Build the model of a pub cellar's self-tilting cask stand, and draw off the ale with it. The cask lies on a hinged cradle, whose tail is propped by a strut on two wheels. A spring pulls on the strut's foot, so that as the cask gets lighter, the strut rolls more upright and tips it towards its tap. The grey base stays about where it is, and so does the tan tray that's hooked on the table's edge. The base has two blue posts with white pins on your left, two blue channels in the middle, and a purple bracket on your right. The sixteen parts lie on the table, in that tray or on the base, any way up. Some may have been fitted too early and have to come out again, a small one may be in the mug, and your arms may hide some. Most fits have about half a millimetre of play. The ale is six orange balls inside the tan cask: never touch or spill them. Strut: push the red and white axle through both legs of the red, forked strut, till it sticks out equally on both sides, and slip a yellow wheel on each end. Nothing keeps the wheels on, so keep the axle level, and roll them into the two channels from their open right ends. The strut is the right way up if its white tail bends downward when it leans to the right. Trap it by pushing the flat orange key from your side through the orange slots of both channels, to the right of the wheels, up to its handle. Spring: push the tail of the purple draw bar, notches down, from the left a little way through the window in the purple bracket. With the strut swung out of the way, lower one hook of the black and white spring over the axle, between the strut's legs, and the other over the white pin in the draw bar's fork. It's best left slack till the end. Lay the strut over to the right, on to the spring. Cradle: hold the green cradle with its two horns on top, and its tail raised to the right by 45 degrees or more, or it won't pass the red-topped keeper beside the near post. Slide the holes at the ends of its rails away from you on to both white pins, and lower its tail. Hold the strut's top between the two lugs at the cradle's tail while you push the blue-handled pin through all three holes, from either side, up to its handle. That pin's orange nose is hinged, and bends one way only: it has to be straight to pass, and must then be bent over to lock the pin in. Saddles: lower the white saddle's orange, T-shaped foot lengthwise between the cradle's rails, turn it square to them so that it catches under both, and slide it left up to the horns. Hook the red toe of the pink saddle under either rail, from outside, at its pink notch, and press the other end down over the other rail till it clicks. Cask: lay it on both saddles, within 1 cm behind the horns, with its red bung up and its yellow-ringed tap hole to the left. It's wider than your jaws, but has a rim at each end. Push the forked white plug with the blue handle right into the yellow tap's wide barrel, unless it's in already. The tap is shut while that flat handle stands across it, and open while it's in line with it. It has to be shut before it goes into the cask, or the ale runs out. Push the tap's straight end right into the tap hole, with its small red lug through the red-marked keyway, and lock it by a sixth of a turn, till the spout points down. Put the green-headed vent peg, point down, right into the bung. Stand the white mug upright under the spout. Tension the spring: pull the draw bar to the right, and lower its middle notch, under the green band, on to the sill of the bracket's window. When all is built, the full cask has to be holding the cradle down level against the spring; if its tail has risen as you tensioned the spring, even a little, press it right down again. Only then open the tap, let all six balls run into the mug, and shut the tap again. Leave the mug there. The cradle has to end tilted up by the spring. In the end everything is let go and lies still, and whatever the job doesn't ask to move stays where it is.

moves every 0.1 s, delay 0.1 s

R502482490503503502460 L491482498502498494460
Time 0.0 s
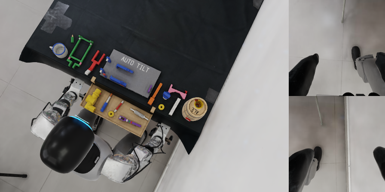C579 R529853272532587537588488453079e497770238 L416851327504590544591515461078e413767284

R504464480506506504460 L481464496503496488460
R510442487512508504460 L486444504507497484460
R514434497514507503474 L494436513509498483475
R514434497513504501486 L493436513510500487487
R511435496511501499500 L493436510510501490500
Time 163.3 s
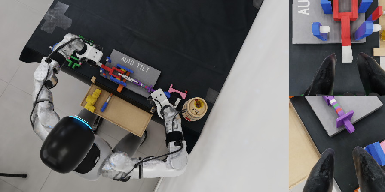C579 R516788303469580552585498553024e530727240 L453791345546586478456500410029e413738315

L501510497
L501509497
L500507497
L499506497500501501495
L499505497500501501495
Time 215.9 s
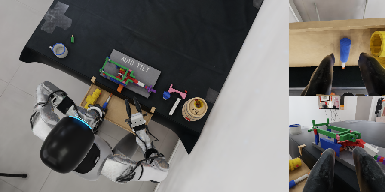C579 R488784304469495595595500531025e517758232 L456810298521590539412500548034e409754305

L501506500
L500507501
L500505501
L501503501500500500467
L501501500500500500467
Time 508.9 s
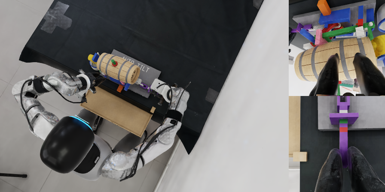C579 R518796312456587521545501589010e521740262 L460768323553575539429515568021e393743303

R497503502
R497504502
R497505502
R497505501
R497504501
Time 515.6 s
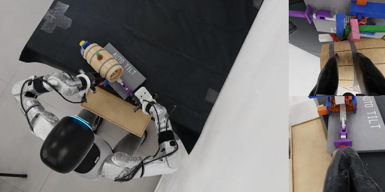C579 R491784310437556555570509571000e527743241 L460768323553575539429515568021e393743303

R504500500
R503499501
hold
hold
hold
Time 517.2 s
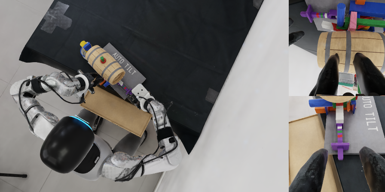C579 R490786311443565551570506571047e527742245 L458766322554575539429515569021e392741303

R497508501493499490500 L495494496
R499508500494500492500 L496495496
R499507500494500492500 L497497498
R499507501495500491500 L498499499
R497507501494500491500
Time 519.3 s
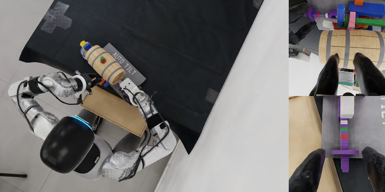C579 R485794314458582540570501571049e522743257 L457764321553575539429515568021e391741302

R499505503
R500504502500501499460
R501503501500501499460
R500502500500500500464
R500502499499500500467
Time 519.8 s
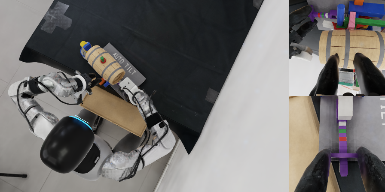C579 R485795315459582541571500571034e521744258 L457764321553575539429515568021e391741302

R500502499499500500467
R500502500500500500467
R500502500
R500502500
R501502500
R501502500
R500502500
R501502500
R501502500
R500502500
R501502500
R501502500
R500502500
R501502500
R500502500
R504501500500499500490
R508501500500497499490
R512501501500496499490
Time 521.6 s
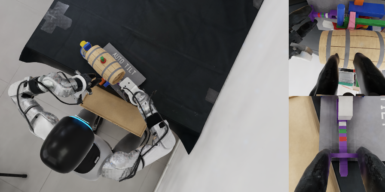C579 R485795315457581540569501572034e522744258 L457764321553575539429515568021e391741302

R516501502500496498490
R519501502500496498490
R522501502500497497490
R525501502500498496490
R527501502500498496490
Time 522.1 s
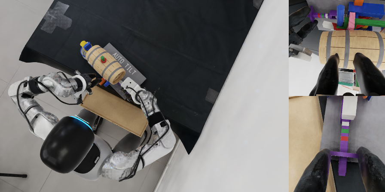C579 R485795315450579535561503579034e522743258 L457764321553575539429515568021e391741302

R529501503500499495490
R531501503500499495490
R532501503500500495490
R533501503500500495490
R533501503499501495490
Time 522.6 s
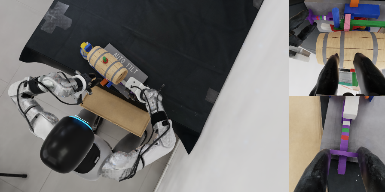C579 R489795316446578532554502584034e522742259 L457764321553575539429515568021e391741302

R533501503499501494490
R533502502499501495490
R533502502499500495490
R534502502499500495490
R534502501499501494490
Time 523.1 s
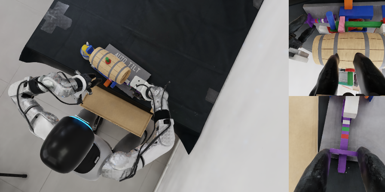C579 R494795317444578528547502588034e521741260 L457764321553575539429515568021e391741302

R530502500499503494490
R530502500499503494490
R530502500498503494490
R531502500498503494490
R531502499498504494490
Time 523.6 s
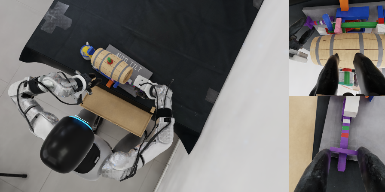C579 R497795318443578525542501591034e520741262 L457764321553575539429515568021e391741302

R531501499499504495490
R531501499499504494490
R530501499498504494490
R528502498498505494490
R526502498498506494490
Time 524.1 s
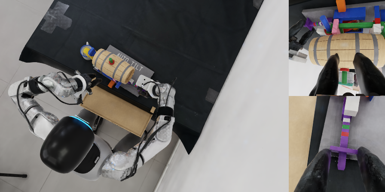C579 R499795318442578524539501592034e519742264 L457764321553575539429515568021e391741302

R525501498498506494490
R525501498498507494490
R525501498498507494490
R524501498498507495490
R525502498498507495490
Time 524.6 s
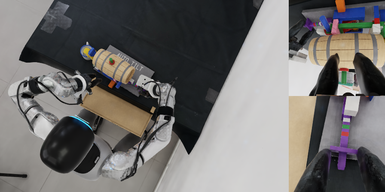C579 R499795318442578524539501592034e519742264 L457764321553575539429515568021e391741302

R524501498498507495490
R524501498498507494490
R524501498498507494490
R524501498498507494490
R524501498498507495490
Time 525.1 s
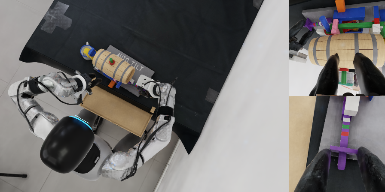C579 R500795318442578524539501592034e519742264 L457764321553575539429515568021e391741302

R524502498498507495490
R500500500500500500490
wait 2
R503500500
R504501500499502499515
R504501500499502499515
R504500500500501499513
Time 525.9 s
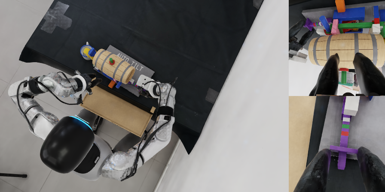C579 R501795318443579524541501591046e519742264 L457764321553575539429515568021e391741302

R500499500
hold
hold
hold
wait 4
R499501501499503499500
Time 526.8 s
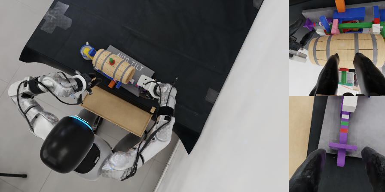C579 R501795318443579524540501592047e519741264 L457764321553575539429515568021e391741302

R497502502499506498500
R496503502498508497500
R496503501498508497500
R495503501498509498500
R495502502498509499500
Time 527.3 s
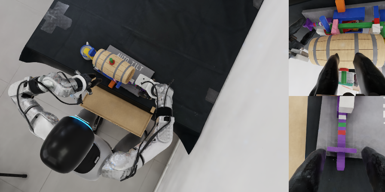C579 R500796319450582528548499588047e520741263 L457764321553575539429515568021e391741302

R495502501498506500460
R497501500499504500460
R499500501500502500466
R499500502500502501467
R499500502500502501467
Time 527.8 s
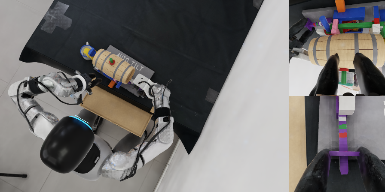C579 R499796319452583529552500585034e520741262 L457764321553575539429515568021e391741302

R499500502500501501467
R498499501
hold
R498499501
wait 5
R502498501500502500490
R504496501
R507495501499503499490
R509494501499503498490
R511494500499501498490
R514494500
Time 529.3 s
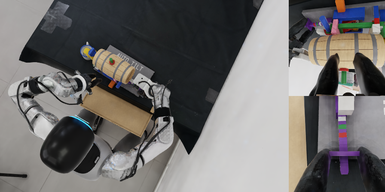C579 R499796319453583529553501585034e520741262 L457764321553575539429515568021e391741302

R516494501
R518494500500500498490
R520493499500499497490
R522493499
R522493498500499497490
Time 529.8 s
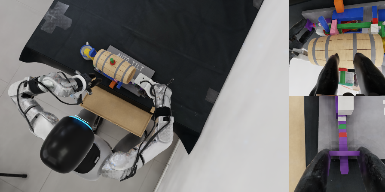C579 R500796319451583528551501586034e520740263 L457764321553575539429515568021e391741302

R523493499
R523493498500499497490
R523493498
R521494498
R520494499500500497490
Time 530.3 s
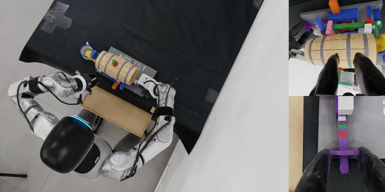C579 R503796318450583526548501588034e520740263 L457764321553575539429515568021e391741302

R521494499
R520494498500500497490
R521494498
R522494497499500497490
R521494497
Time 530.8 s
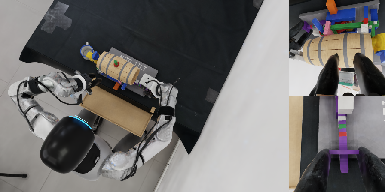C579 R505796318449582525546501589034e519741264 L457764321553575539429515568021e391741302

R520494497499501497490
R518495497499502497490
R517495497499502497490
R516494498499502497490
R516495497499502497490
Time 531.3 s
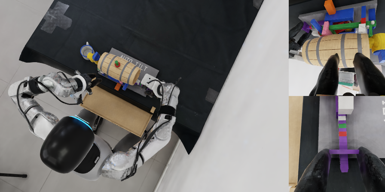C579 R506796318449582525545501589034e518741265 L457764321553575539429515568021e391741302

R516495497499502497490
R516494497499502497490
R516495497499502497490
R516495497499502497490
R516495497499502497490
R515495497499503497490
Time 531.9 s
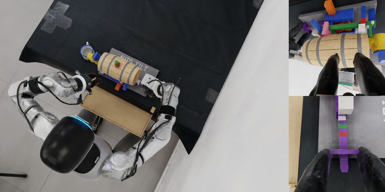C579 R506796319449582525545501589034e518741265 L457764321553575539429515568021e391741302

R515495497499503497490
R515494497500502497490
R515495497500502497490
R515495497499502497490
R517495496499502497490
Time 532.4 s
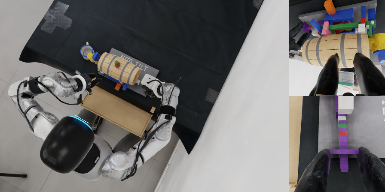C579 R506796319449582525545501589034e518741265 L457764321553575539429515568021e391741302

R519495495499502497490
R520495494499502497490
R521495494499502497490
R522495493499503497490
R523495493499503497490
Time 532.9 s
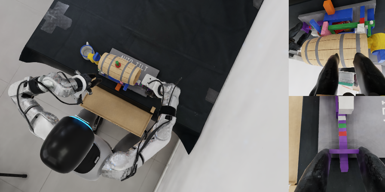C579 R507796318449582525544500590034e519741265 L457764321553575539429515568021e391741302

R521495493499503497490
R520495494499503497490
R519495495499503497490
R519495495499503497490
R519495495499503497490
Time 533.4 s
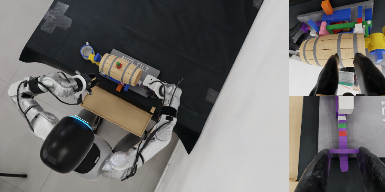C579 R508796317449582525544500590034e519741264 L457764321553575539429515568021e391741302

R518495495499503497490
R518495495499503497490
R518495495499503497490
R518495496499503497490
R518495496499503497490
R518495495499503497490
R518495496499503497490
R518495496499503497490
R514496497499502497490
R511497498499502498490
R508498499
R506499499500502499490
R504499500
R502499500500501500490
R501500500
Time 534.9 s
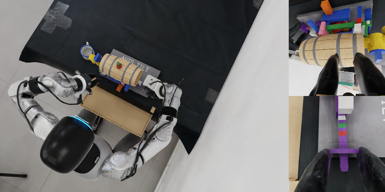C579 R508796317449582525544500590034e519741264 L457764321553575539429515568021e391741302

R499501500500500501490
R498501500
hold
hold
R498501500500500501514
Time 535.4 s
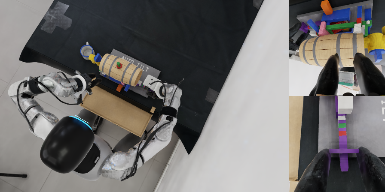C579 R508796317449582525545501590034e519741264 L457764321553575539429515568021e391741302

R498501500500500501513
R498500500500500500511
R501500498
R501501498
R502501498
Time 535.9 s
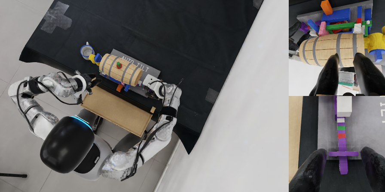C579 R508796318448582526545501589045e519741264 L457764321553575539429515568021e391741302

R501501499
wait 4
R504501499499499497500
R506502497497498493500
R505501498497498494500
R505501498497498493500
R505501498497498492500
R504501499498498493500
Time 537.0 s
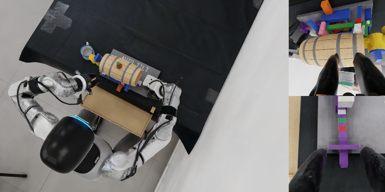C579 R510797317455587521543501590045e519740265 L457764321553575539429515568021e391741302

R502500500499499496500
hold
R500498501
R500498502
R500498502
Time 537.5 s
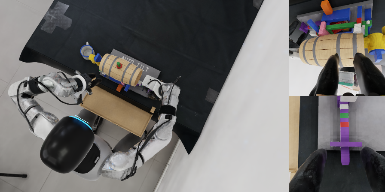C579 R511797316457588519542500591045e519739265 L457764321553575539429515568021e391741302

hold
hold
hold
R500500500500500500460
R500500500500500500460
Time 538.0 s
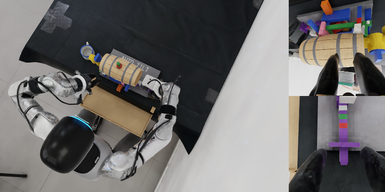C579 R511797316458589520542500591032e519739265 L457764321553575539429515568021e391741302

R500500500500500500468
R500500500500500500488
R500500500500500500491
R500500500500500500491
R500500500500500500491
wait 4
R502498499501501501491
R504496498501501503491
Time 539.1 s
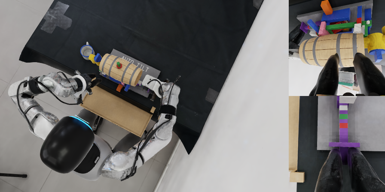C579 R511797316458589520542500591010e519739265 L457764321553575539429515568021e391741302

R506496497501501503491
R507498497
R508498497
R510498496
R507498497
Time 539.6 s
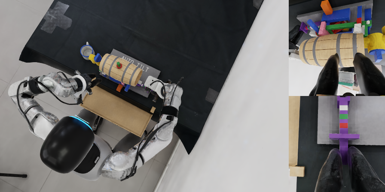C579 R513796315457588520542500591010e520739264 L457764321553575539429515568021e391741302

R508498497
R508498497
R509498497
R509498496
R510498496
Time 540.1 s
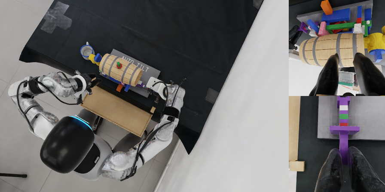C579 R515796314456588520542500591010e520739264 L457764321553575539429515568021e391741302

R509498496
R508498497
R505498498
R505498498
R504498499
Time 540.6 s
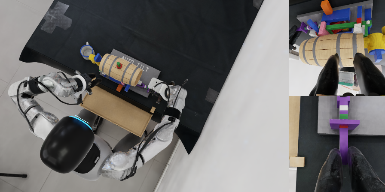C579 R516796314456588520542500591010e520740264 L457764321553575539429515568021e391741302

R505498499
R504498499
R503498500
R501498500
hold
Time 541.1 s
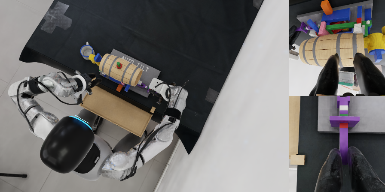C579 R517796313456588521543500590010e520740264 L457764321553575539429515568021e391741302

hold
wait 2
R501500501
R502502500501501501491
R503503500
R502504500
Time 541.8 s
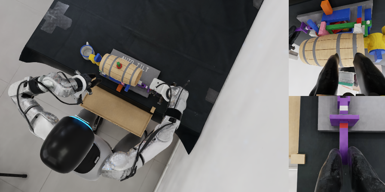C579 R518796313455587521543500590010e520740264 L457764321553575539429515568021e391741302

R502505500
R501507499
R501506499
R500506499
R500506499
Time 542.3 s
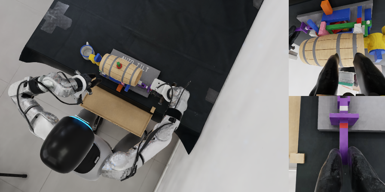C579 R518796313454586521542500591010e519740264 L457764321553575539429515568021e391741302

R500506499
R500506499
R500506499
R501505499
R501504499
R500504499
R500503499
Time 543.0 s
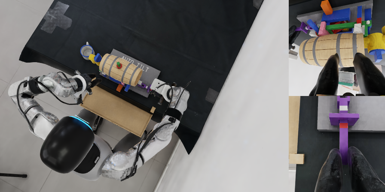C579 R518797313454586522542500591010e519741264 L457764321553575539429515568021e391741302

R500503499
R500503499
R500503499
R501503499
R500504498
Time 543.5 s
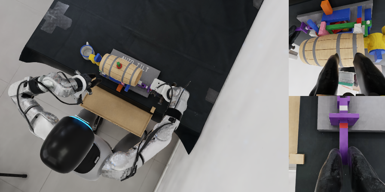C579 R518797313454586522543500590010e519741264 L457764321553575539429515568021e391741302

R501504499
R501503499
R501502498
R502501498
R502501498
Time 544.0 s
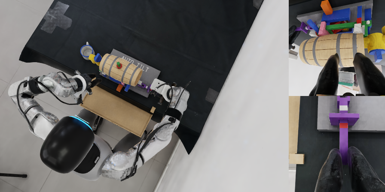C579 R518797313454586522543500590010e519741264 L457764321553575539429515568021e391741302

R502501498
R502503498
R502504498
R502504498
R502503498
R502503498
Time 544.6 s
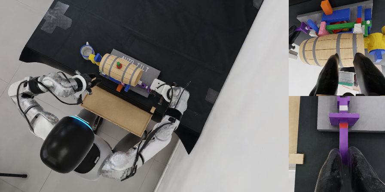C579 R518797313454586522542499591010e519741264 L457764321553575539429515568021e391741302

R502503498
R502503498
R501503498
R501503498
R501503498
R501503498
R501503498
R501503498
R501503498
R501503498
R502502498
R502501498
R502500498
R502499498
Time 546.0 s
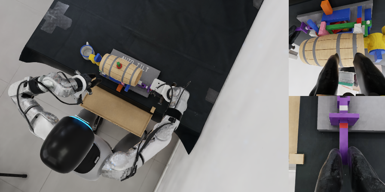C579 R518797313454586522543500590010e519741264 L457764321553575539429515568021e391741302

R502499498
R502500498
R502500498
R502500498
R502499498
